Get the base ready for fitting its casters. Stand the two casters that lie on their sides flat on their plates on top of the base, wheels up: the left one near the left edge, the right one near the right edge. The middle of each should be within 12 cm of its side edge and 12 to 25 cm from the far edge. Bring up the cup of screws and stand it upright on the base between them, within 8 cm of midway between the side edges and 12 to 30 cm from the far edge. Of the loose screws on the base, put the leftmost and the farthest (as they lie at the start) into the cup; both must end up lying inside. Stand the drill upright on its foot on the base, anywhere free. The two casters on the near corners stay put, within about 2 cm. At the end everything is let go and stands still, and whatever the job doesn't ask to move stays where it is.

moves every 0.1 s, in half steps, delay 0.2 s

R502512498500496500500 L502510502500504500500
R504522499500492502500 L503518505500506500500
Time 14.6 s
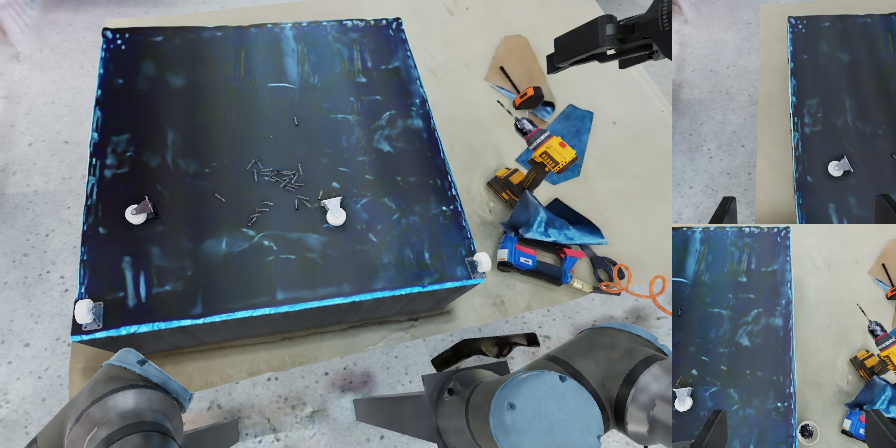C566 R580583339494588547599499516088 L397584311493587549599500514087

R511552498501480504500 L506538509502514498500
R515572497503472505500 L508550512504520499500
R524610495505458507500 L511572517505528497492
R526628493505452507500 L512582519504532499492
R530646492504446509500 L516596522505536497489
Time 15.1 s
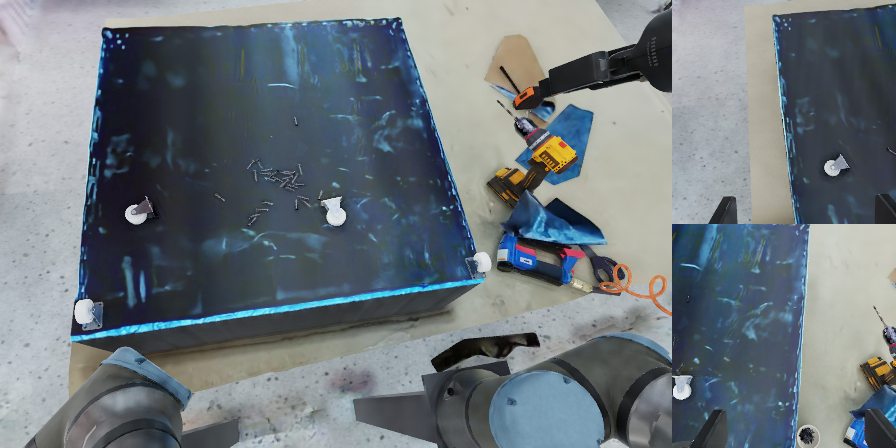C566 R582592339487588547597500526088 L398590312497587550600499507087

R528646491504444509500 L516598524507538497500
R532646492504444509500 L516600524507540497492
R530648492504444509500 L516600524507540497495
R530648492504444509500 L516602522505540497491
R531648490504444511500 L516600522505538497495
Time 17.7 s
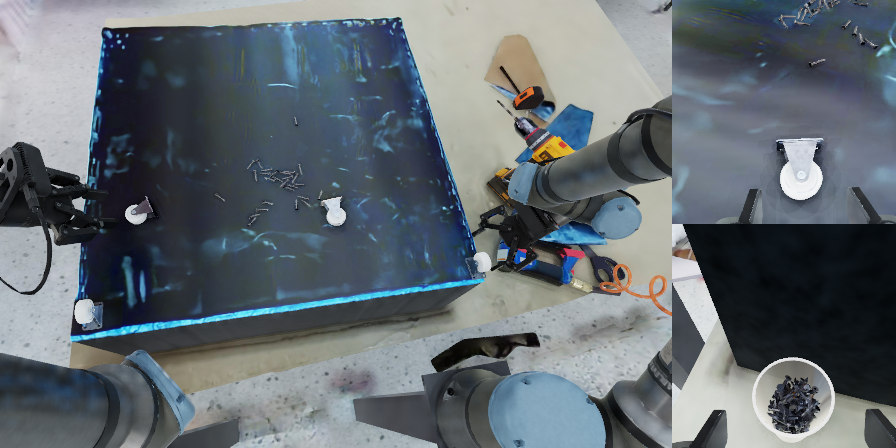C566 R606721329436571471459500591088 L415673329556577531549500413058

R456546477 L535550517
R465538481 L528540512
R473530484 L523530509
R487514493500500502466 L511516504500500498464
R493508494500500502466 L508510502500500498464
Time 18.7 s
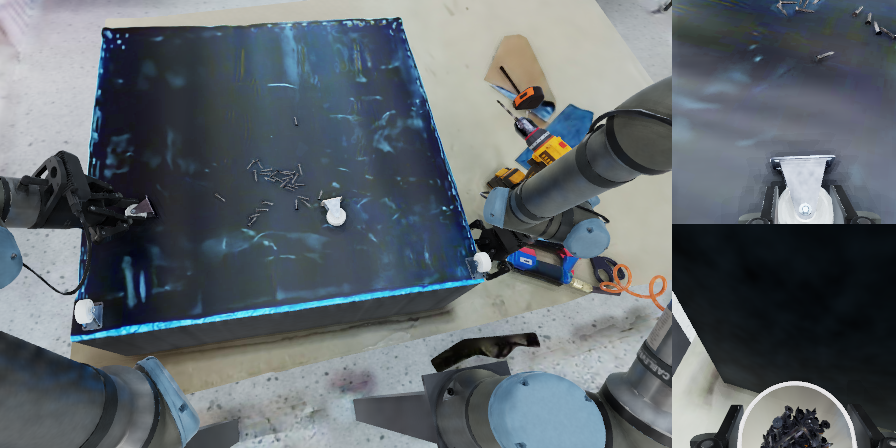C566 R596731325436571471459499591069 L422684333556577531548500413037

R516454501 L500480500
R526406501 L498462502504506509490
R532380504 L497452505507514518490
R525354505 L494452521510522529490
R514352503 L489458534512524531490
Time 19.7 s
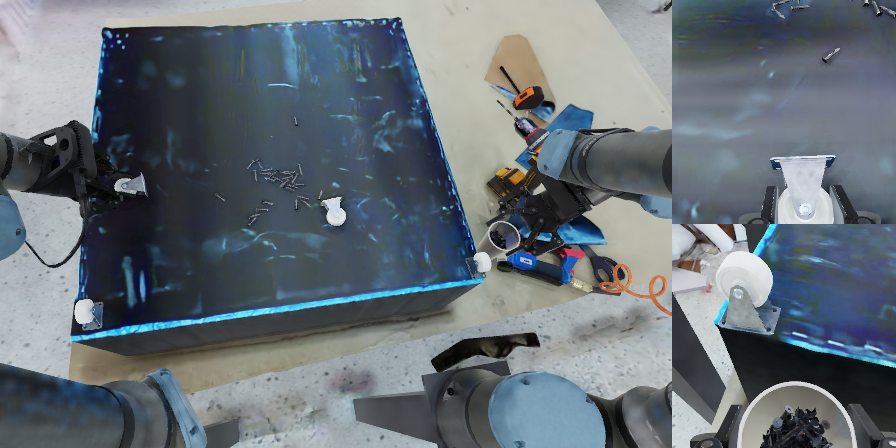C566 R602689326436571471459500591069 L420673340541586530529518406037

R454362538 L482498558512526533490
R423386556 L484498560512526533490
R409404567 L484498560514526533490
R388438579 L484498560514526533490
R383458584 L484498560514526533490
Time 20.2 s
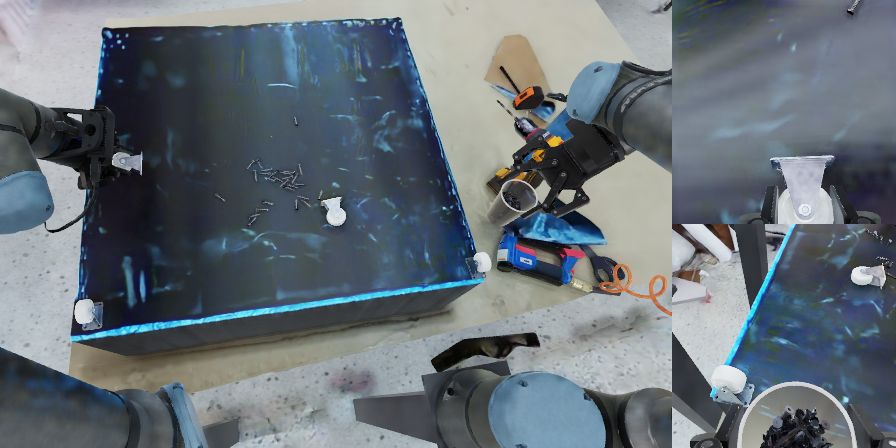C566 R592656334436571471459500591069 L416672355523592532500533406037

R376486587 L482496558512526533490
R376500587 L484496560512524533490
R374510587 L484496558512526533490
R374510589 L484498560514526533490
R374512589 L484498560514526533490
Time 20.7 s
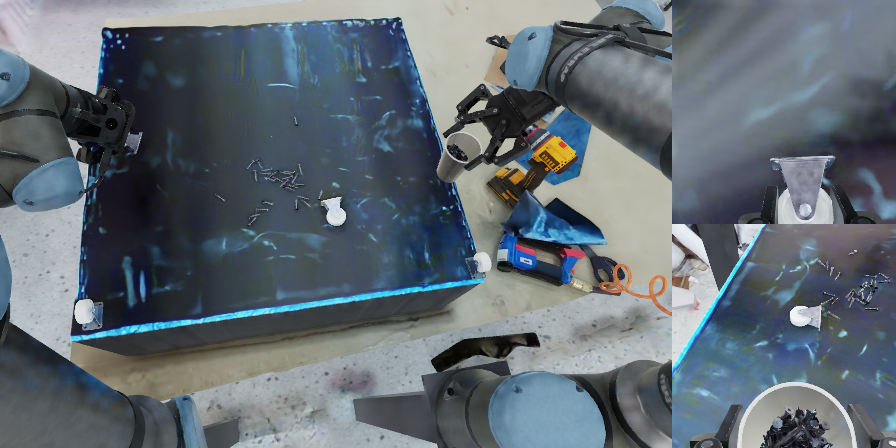C566 R565649353436571471459499591069 L412672368505592538472538412037

R374512589 L484496560514524533490
R374512587 L484496560512526533490
R374510587 L484496558512526533490
R374512587 L484498560512526533490
R374512589 L486496560514526533490
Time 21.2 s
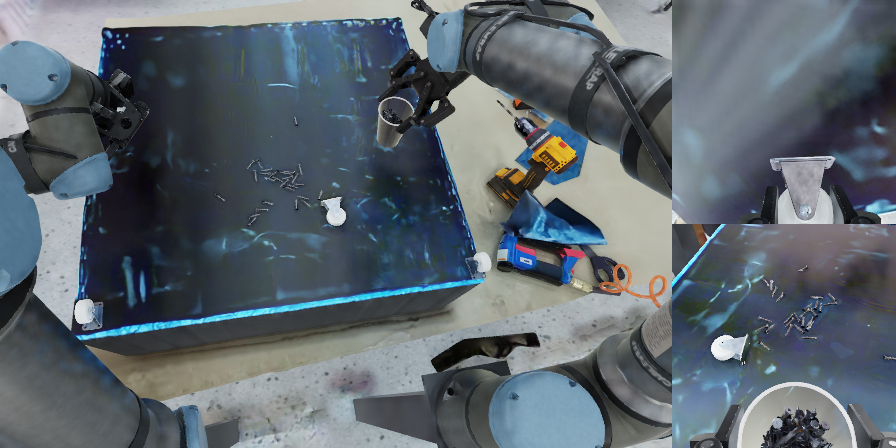C566 R536652373436571471459499591069 L408671381490587548445536424037

R374512589 L484496560514526533490
R374512589 L484496560514526533490
R374512587 L484496560512524533490
R374512587 L486496560512524533490
R374512589 L486496558512526533490
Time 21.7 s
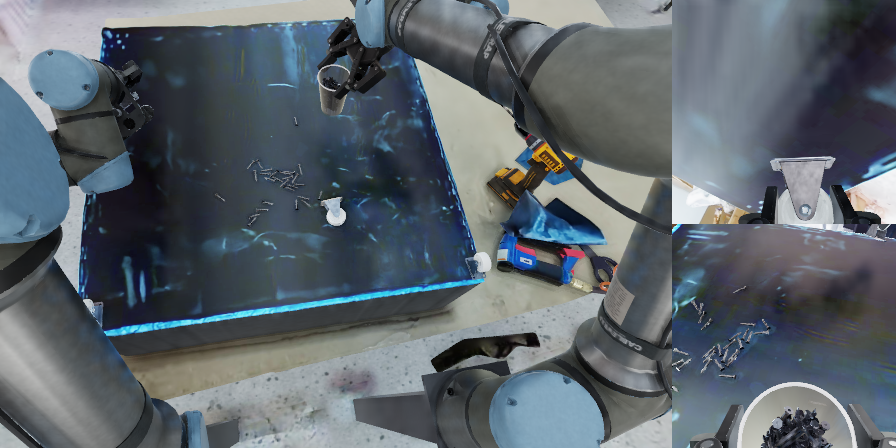C566 R507654393436571471459499591069 L405671395479577560423525441037

R374514587 L486498558514526533490
R377514585 L487506554512524531490
R377514583 L488514549512522529490
R410528561 L492522529507518524490
R443546537 L497524516506516520490
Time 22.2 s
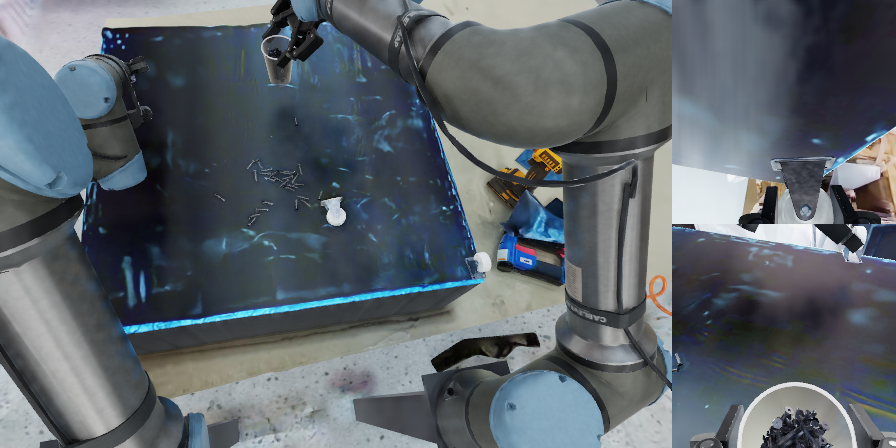C566 R479656413436571472459499591069 L402671408474565571409508459037

R481536512 L499516504504508509490
R491516506 L500506502
hold
hold
hold
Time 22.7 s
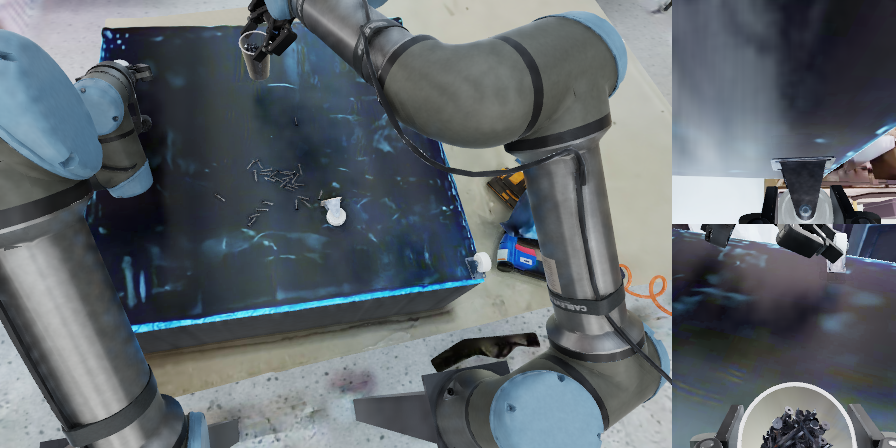C566 R469662420436571471459499591069 L401674411474559576406500467037

hold
R500514500 L498512502
R500526500 L498522502
R500530500 L498528502
R500528498 L500522502
R500518498 L500514502
R500514498 L500508502
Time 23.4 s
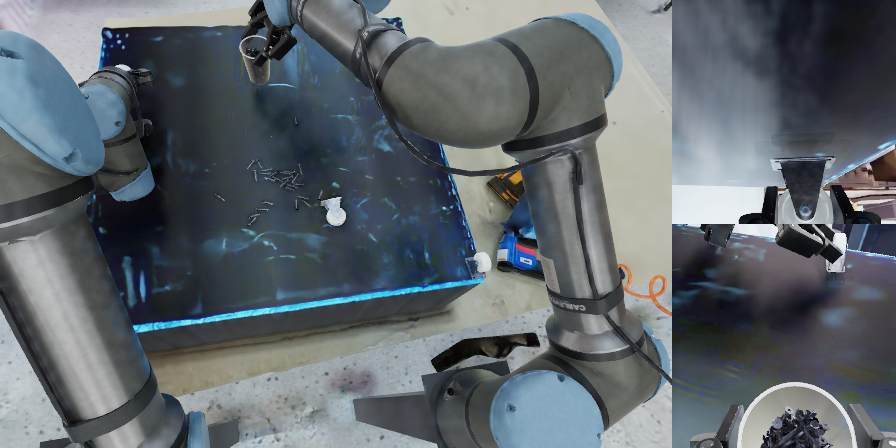C566 R469665420436571472459499591069 L401678411474559576406500467037

R500506500500500500514 L500504500500500502519
R500506500500500500514 L500502502500500500519
R500504500498500500514 L500500502500500500519
R500504498498500500505 L500500502500500500510
R500478498 L500478500
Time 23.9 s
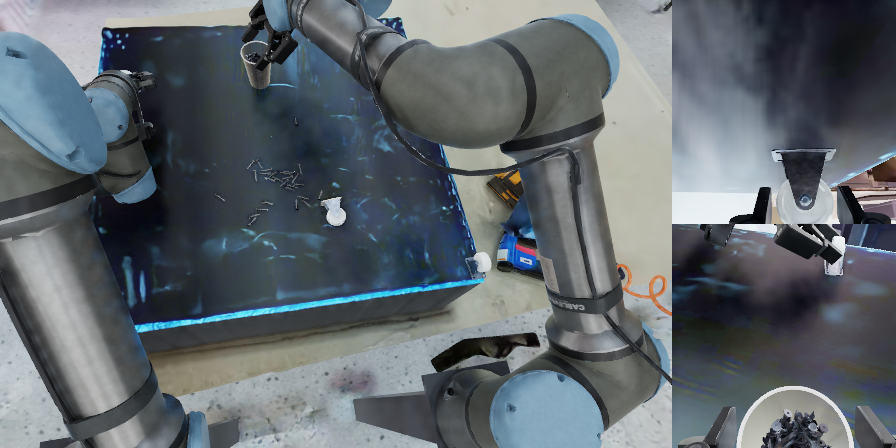C566 R469667420436571472459499591080 L401679411473559576406500467051

R500452500 L500456500
R519444465516486493500 L519422498490500498500
R538452432531470486500 L536408493481502494500
R560480394545456481495 L583430484471502490500
R564498384547454479495 L614468480469504490500
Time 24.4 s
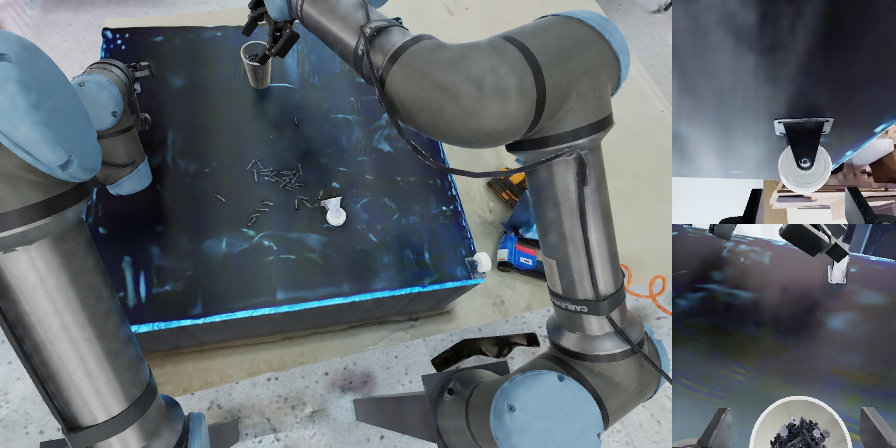C566 R471661417439574472455497589083 L402671410474562574406499467056

R570512375547454479492 L640498475467504489495
R570510375547454479500 L637498477467504491495
R570510375547454479494 L640498475467502489492
R568510375547454479500 L639498477467504489500
R568510375547454479494 L640498475466504489495
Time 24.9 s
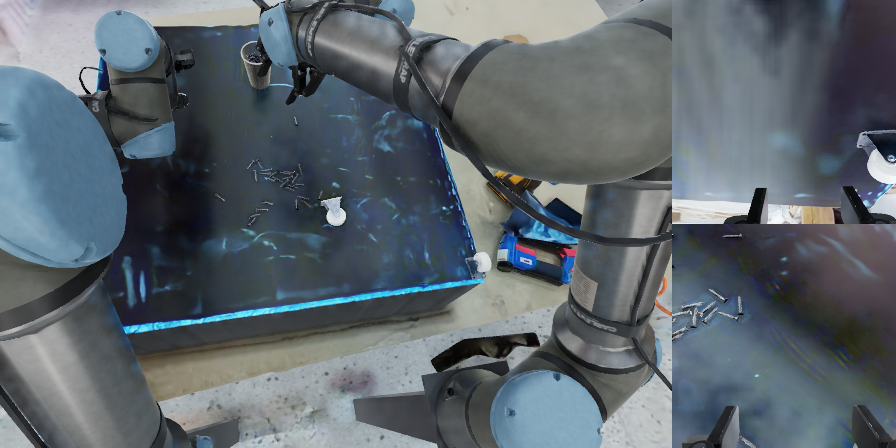C566 R484662393459589482427480565075 L426666406481579558405499470051

R570510377547454479500 L637498477465504491500
R570510377548454477493 L638498475465502491500
R570510377548454477500 L638502475467502489500
R568510377547454479493 L640504473466504489495
R568510377547454479500 L640504475466504489495
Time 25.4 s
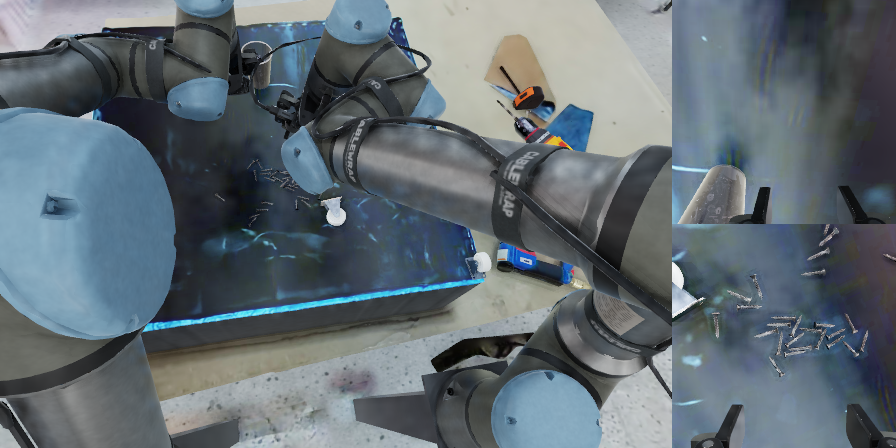C566 R500665364478597506406477526069 L457666400488593534404498472046

R565510381547454479495 L636504475467504489493
R565510383547456479500 L631506476467502489500
R545522421536464485500 L593520482475502493500
R524534460527474489500 L555536489481502494500
R507528493511488494500 L517532495491500496500
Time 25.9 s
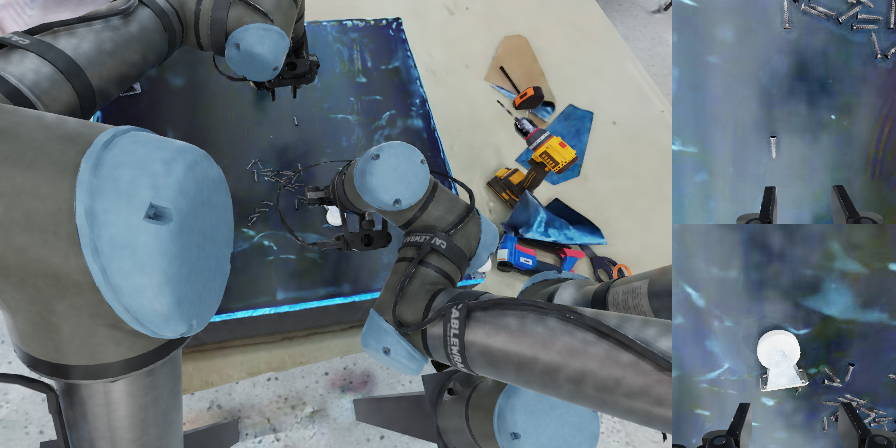C566 R517668334487591539402494480059 L491667394498600506403500476039

R505512497505494497500 L509512498
hold
hold
hold
hold
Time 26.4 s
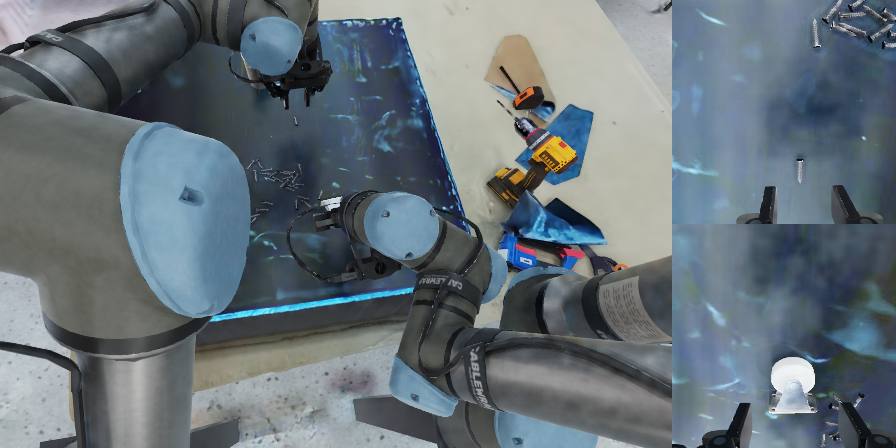C566 R519672331487588545404500472059 L495671393500600500403500476039

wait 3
R497514505 L500518500500502500500
R496526511 L500536500
R494544519 L500560500500504500500
R495550524 L498572498500504502500
R496546522 L498560498
R497534516 L498542498
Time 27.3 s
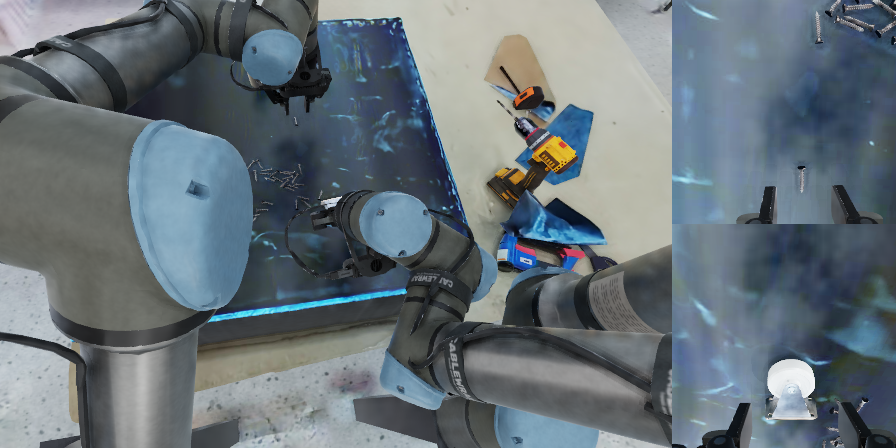C566 R518677333486588545404499472059 L495678393500600500403500477039

R496524511 L500528498
R498522510 L500526498
R499514506500500500463 L500518500498502500461
R500506502500500500463 L500510500498502500461
R498502500500500500465 L502506500500502500463
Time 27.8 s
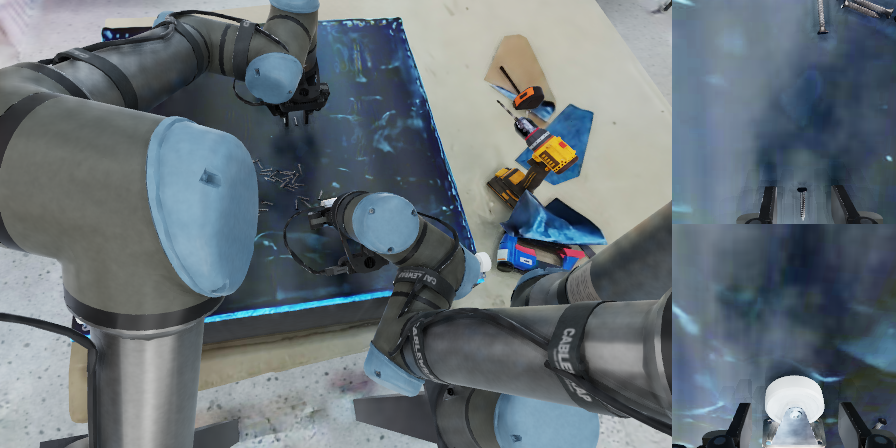C566 R517684337486588545404500472058 L495686393500600500402500478038

R500502500500500498483 L502504500500500500480
R500502500500500498484 L500504500500500500495
R500500500500500500484
R500474500497504505484 L500492500
R500448502492510509490 L500484500
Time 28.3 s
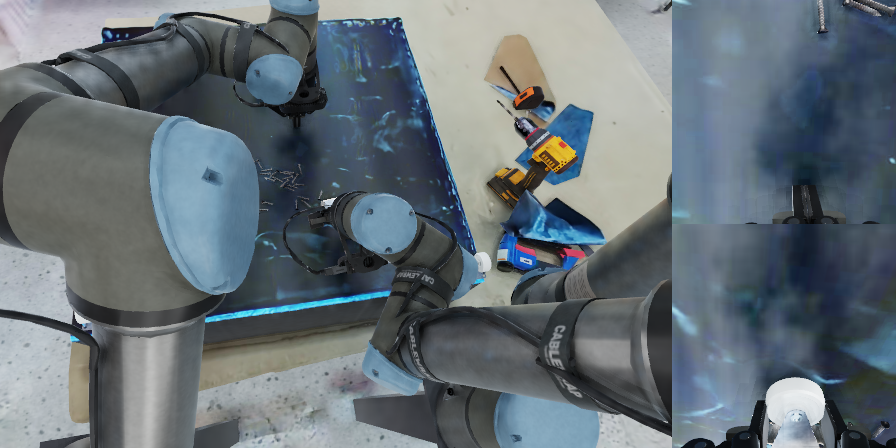C566 R517684337487588545404500472038 L495687393500600500402500478003

R513434535477528524490 L500468500
R527444569466542536490 L502454502
R540466602458552545490 L499440504502496500497
R541486608459550543490 L497434505502492500497
R544498615459550543490 L491428514502488500497
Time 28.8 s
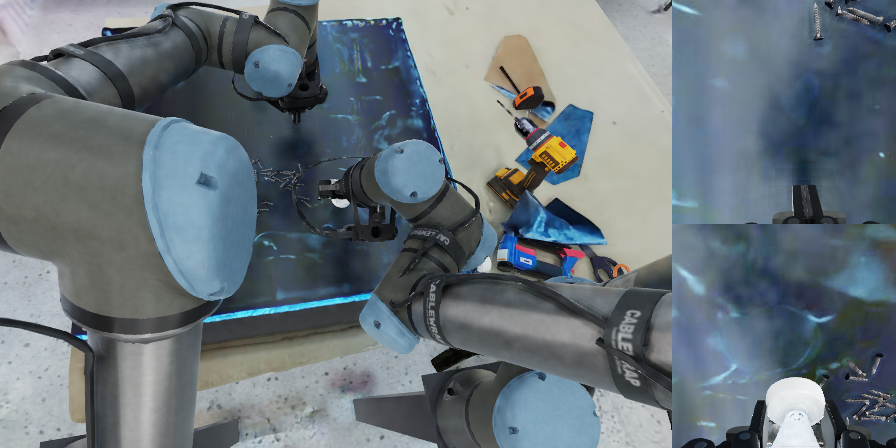C566 R520674345479592534402481492038 L495682392500600499402499478003

R544500615458552545490 L485428523500488500497
R544498615456552544490 L474434536500488500497
R544498615456552544490 L467442542500488500497
R544496615456550544490 L461456549502488500497
R544498615458552545490 L459466553500488500497
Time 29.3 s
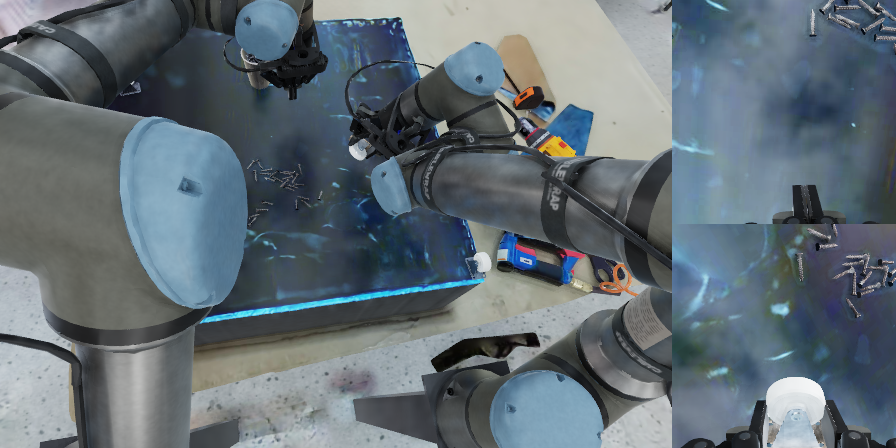C566 R530672371457589516421454540038 L492667397500600499405499470003

R544498615458550545490 L456472554500488500497
R544498615457552542490 L454472556500488500497
R544498615457550542490 L456476554500488500497
R544498617456552544490 L456474556500488500497
R546498617458552545490 L459476553500488500497
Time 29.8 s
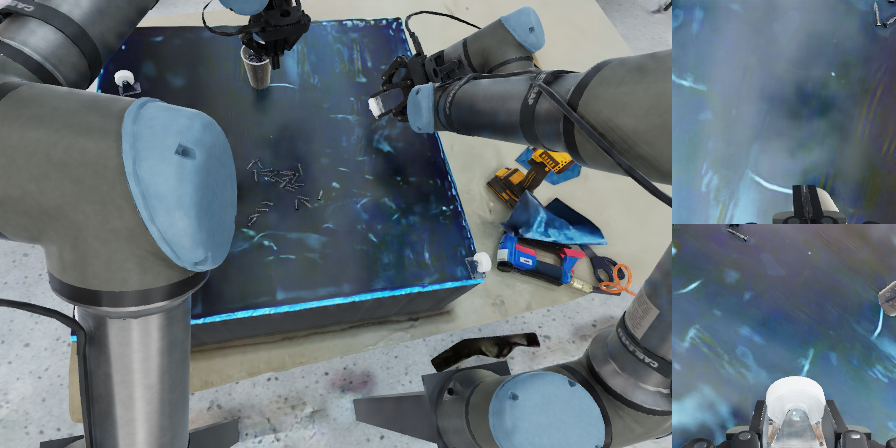C566 R540671397433574511463454581038 L482659409500600500408499461003

R544498617458552545490 L459476551500488500497
R544498617458550545490 L467490540500490500497
R544500617456550544490 L470504535500492500497
R533518586464542538490 L484518519
R523536558472534529490 L492520511500496500497
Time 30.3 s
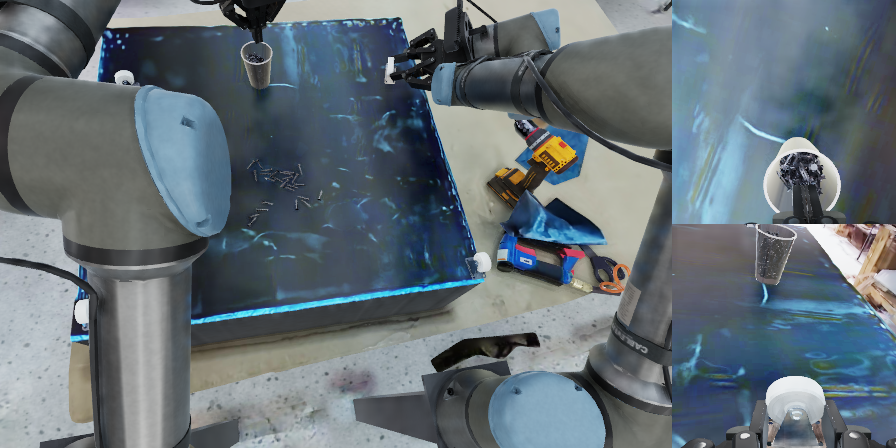C566 R548670422418554519508477597038 L474655419500600500411500454003

R510532522485518515490 L500512502
R504514511493508507490 L500508500
hold
hold
hold
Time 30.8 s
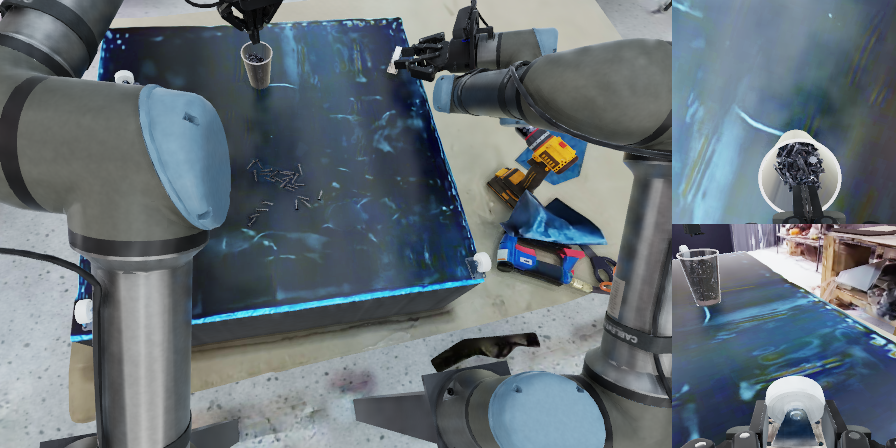C566 R553674434414542529532500595038 L472658422500600500412500452003

hold
R500514498 L500524500
R500524498 L500550500
R500528500 L500566500
R500524500 L502564500
R500516500 L502540500
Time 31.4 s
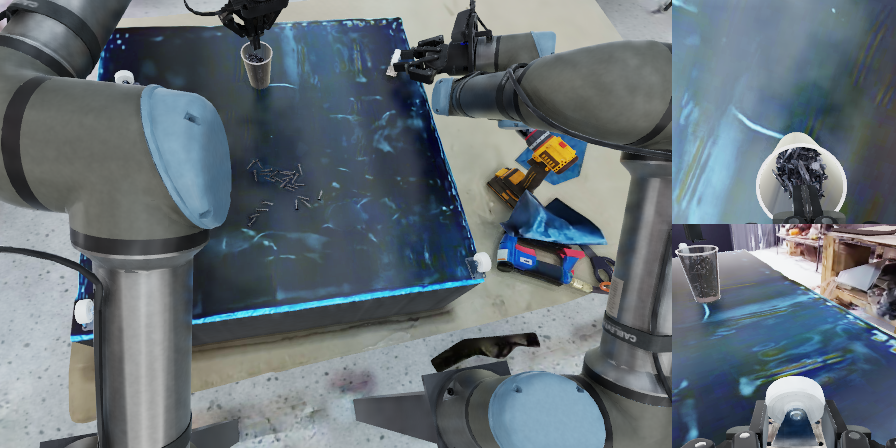C566 R553676434414542529532500595038 L472661422500600500412500452003

R500510500 L500522498
R500506500500500500518 L500504498500500500514
R500504500500500500518 L500504498500500500513
R500502500500500500518 L500500500500500500513
R500502500500500500508
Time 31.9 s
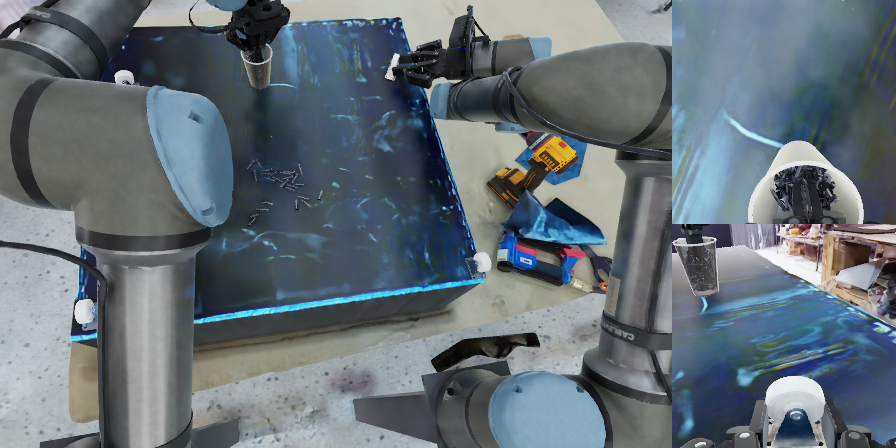C566 R553679434414542529532500595043 L472670422500600499413500452009

R500476500 L500482500
R500452500 L500464500
R531434486494504489500 L497442485500496500500
R563438472486510479500 L495430473502492500500
R606462452478516469507 L487454432502486500500
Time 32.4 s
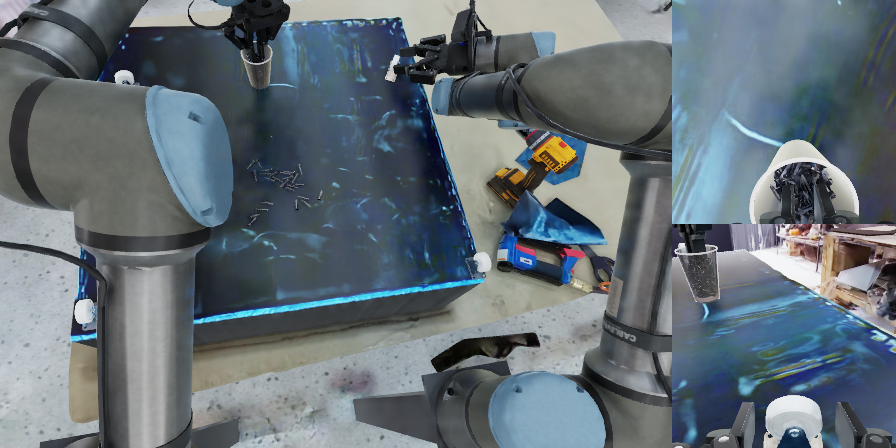C566 R554675434414542529533500595056 L472667422500600499413499451016

R625484446476520467507 L481486404500484500500
R637500438475520464510 L475508383500482500507
R637500438477520463500 L476508387500482500507
R637500438475518462508 L476508385502480500510
R639500438475518462500 L476508387500480500500
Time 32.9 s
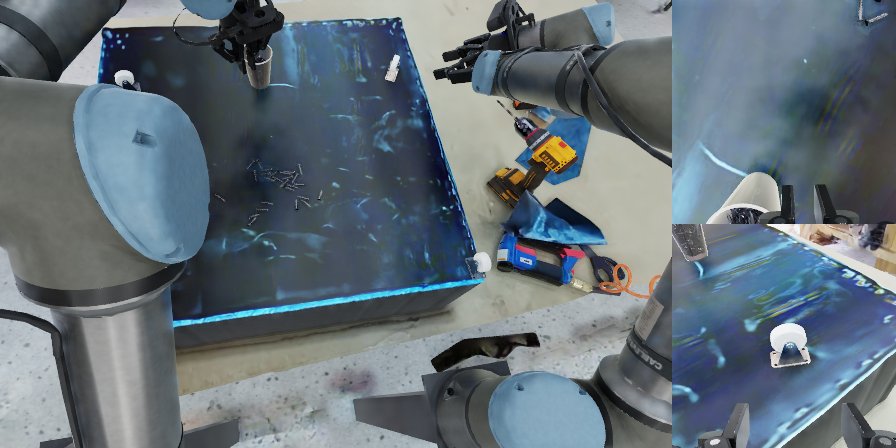C566 R578669423432567530545507589065 L469662403500600499419499442019

R637498438475518464508 L476508385500480500506
R637498438477520465500 L476508387500482500500
R637500436475520464508 L478508385502482500506
R637500436475520464500 L476508385502482500500
R637498438475520464508 L476508385500480500506
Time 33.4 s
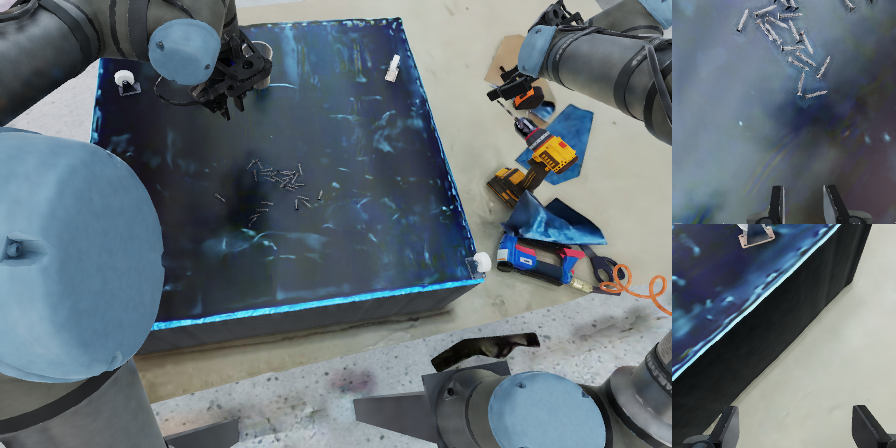C566 R610669409458588523560508579075 L464664377500600499428499430029

R639496438477520465500 L476508385500480500500
R635496440477518465507 L479512394500482500506
R633498439477518465500 L480516400502484500500
R594514458481514472500 L486526436500486500500
R560532474486512479500 L493532466500490500500
